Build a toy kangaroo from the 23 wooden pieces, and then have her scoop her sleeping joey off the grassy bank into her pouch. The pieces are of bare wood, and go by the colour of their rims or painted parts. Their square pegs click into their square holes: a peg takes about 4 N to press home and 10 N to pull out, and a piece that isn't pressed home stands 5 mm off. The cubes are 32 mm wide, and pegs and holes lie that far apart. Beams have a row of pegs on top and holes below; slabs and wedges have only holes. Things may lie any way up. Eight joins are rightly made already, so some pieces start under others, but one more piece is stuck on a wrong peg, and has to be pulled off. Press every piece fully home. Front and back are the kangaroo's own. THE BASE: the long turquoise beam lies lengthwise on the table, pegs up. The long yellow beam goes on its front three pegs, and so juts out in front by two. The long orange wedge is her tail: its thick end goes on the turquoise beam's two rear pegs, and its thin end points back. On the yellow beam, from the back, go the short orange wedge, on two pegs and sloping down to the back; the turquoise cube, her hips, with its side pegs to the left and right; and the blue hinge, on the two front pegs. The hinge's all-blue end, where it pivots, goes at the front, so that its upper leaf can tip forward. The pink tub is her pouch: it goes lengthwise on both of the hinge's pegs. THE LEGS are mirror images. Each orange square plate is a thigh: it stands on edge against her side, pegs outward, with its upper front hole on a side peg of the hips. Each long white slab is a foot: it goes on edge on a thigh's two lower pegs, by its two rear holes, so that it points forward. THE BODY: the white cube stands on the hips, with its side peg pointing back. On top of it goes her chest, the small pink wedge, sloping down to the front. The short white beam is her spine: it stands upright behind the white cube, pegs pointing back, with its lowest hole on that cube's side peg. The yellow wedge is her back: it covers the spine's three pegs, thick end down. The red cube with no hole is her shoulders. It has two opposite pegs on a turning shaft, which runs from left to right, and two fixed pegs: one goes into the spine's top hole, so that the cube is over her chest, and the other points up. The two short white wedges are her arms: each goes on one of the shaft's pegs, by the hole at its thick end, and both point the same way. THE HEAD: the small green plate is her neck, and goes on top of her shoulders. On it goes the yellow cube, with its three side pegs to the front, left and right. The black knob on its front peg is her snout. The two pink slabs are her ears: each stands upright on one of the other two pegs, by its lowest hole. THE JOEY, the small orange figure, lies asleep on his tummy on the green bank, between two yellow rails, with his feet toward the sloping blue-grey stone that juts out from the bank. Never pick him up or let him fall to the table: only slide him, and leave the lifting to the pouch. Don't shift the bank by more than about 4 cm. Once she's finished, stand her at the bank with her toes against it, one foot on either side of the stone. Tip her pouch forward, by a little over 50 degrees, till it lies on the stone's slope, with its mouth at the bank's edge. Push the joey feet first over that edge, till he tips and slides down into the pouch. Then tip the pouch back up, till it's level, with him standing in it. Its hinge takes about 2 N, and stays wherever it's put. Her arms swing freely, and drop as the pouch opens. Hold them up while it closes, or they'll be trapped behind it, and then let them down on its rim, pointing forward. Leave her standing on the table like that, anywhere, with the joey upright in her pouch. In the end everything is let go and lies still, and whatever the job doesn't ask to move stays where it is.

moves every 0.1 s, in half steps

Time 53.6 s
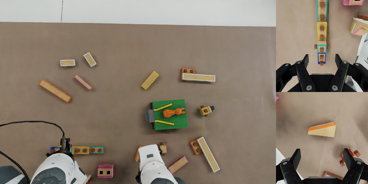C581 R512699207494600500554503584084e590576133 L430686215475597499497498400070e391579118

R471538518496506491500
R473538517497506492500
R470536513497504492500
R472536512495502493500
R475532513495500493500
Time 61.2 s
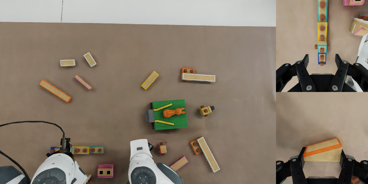C581 R507715210500600500560500580064e583579153 L430686215475597500497499400070e391579118

R502502499500500500460
R502502499500500500460
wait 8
R500496500 L501496502501496497500
R500488500 L502492503502492496500
R495462503499498503490 L508478509503484491500
R491438508499494506490 L514464513505476482500
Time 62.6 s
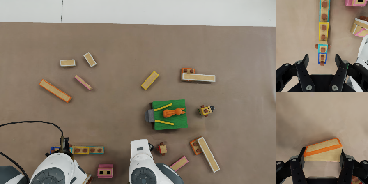C581 R508714210500600501560499580064e584578152 L430686216476597500502501400070e391579118

R480412516499490513490 L519452516504470478494
R470396523498484518490 L522446514505468472494
R464394525499482520490 L524444510503468473494
R458394527499480523490 L523444506502470472500
R452398526495478525490 L523442501502470472500
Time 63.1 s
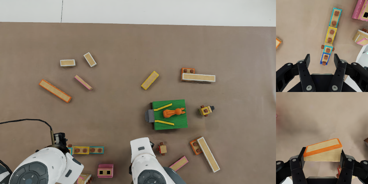C581 R505699214491600503553502585064e587576142 L432680221486599500520503402064e391579117

R449398528494476526490 L522440500502470472500
R458422520495480521490 L517450493501476477500
R451426524494478523490 L520448494500476476500
R443426527495476528490 L523446494498472472500
R443430527495476528490 L523446494498472472500
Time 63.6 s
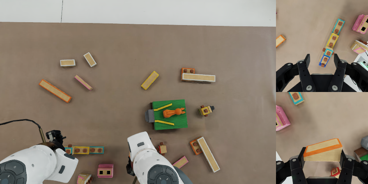C581 R499686220479598502542507590064e588576139 L435674224496600501536503407064e390580116

R434430538498472533490 L522444497497468471494
R427434546501468536490 L524444500497464468494
R434450538500474532490 L521452495498472472494
R428456547502472535490 L523456498497470471500
R417460555503470539490 L527458501494466467500
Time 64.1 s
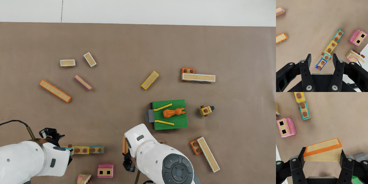C581 R492676226464593501527509596064e589576140 L437669227508600501554497416058e390580116

R422472549501474533490 L526464499495474472500
R417474560502474535490 L525464505497472471500
R410472567505472538490 L530464508494468467500
R419478559502476535490 L529466507495474472500
R415488567505478535490 L527466511494472470494
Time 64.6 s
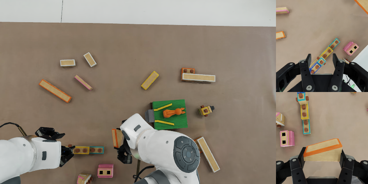C581 R483670233449586499511507599064e588577147 L439667229520598501567487427058e390580116

R408498574506476537490 L531466513493470469494
R413502568507480534490 L528468512493474473494
R410516574506480533490 L530468516492472471500
R408526578506482533490 L534466520490468468500
R419524569505486528490 L531470517492474471500
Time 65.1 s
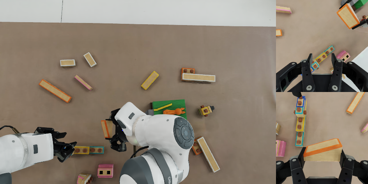C581 R473671242437578497498502600064e584580157 L442664231532595503577476441052e390580116

R426524561503488525490 L530470523488472469500
R433520554503490522490 L534470528486468466500
R444510542502494520490 L537468533482464464500
R454504532500496517490 L537466535481462462500
R464500525499498513490 L539466539479464463500
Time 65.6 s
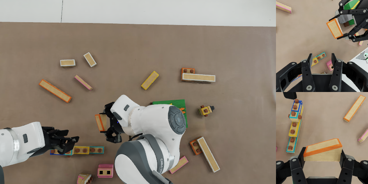C581 R467675247433574496493500600064e582583166 L445662234546589503582459462052e390579118

R468498524499500513490 L540468540478464462500
R470498523499500513490 L541476545478464462500
R472500522498500511490 L543482548477464463500
R475502520498498508490 L544492550478468464500
R481506515497500507490 L543496548480472468500
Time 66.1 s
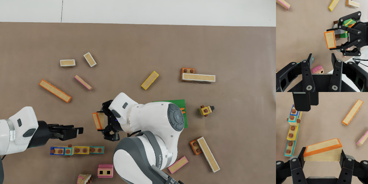C581 R464674249430571495493499600064e581584168 L450662240560580503579440487052e391578125

R488504511 L541496545482478471500
R495502503 L534490535488486476500
L535486529492488481500
R505494497 L535482527495490482500
R507494495 L536482524495490482500
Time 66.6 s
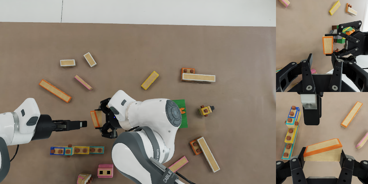C581 R463675250429570495493500600064e580585171 L453665244566575503575434499052e392577131

R507496495 L538484523495492482500
R509496496 L535484522496494483500
R509496496 L535484519500494486500
R509496496 L535484519500496486500
R508496494 L533482516501496487500
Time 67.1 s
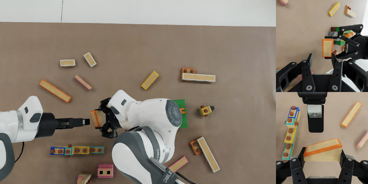C581 R463675250429570495493500600064e580585170 L455666246568573503573432503052e393577134

R508496494 L529480514501498487500
R507498493 L525476515502498489500
R507500493 L525474515502498489500
R505502494 L525474515502498489500
R504502495 L524474513502498489500
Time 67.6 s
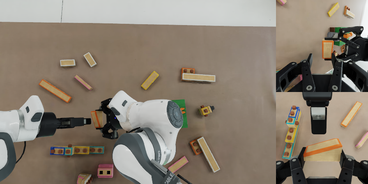C581 R463674250429570495493500600064e580585169 L457666246569572504572431504052e393577134

L520480511502498492500
L513488508501500494500
L506494505
hold
hold
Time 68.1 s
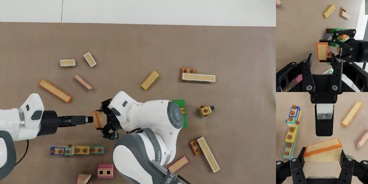C581 R464674250429570495493500600064e581585169 L459664248571570505570429504052e393577135

hold
hold
hold
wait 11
L503504498
L509508496
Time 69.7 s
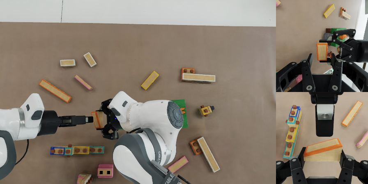C581 R464674249429570495493500600064e581585169 L459664248571570504570428504052e393577135

L519518496
L527526496
L529534497500502500500
L522530500
L517530503
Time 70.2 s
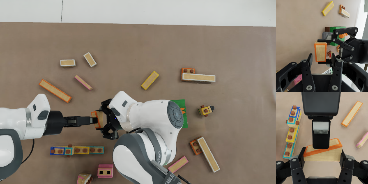C581 R464674249429570495493500600064e581585169 L463666247573569502569427503052e394577137

L515526504
L516524506
L518524505
L515522504
L512520504
